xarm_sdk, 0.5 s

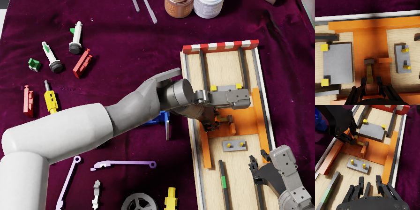R 344 -228 86, 73 34 -60, 48 -87 8, 25. L 451 -128 39, 7 -50 -87, -99 -15 1, 22. Camera 126 13 1113, 32 2 -95, 6 -100 0
right.set_servo_cartesian([344.0, -228.3, 86.4, 172.3, -53.0, 35.0])
right.set_gripper_position(288)
left.set_servo_cartesian([451.5, -127.7, 39.2, 179.6, -30.0, -81.4])
left.set_gripper_position(259)

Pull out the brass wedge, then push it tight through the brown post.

right.set_servo_cartesian([343.8, -228.2, 86.2, 172.4, -53.0, 34.8])
right.set_gripper_position(294)
left.set_servo_cartesian([452.3, -127.1, 37.7, 179.7, -30.0, -81.4])
left.set_gripper_position(0)
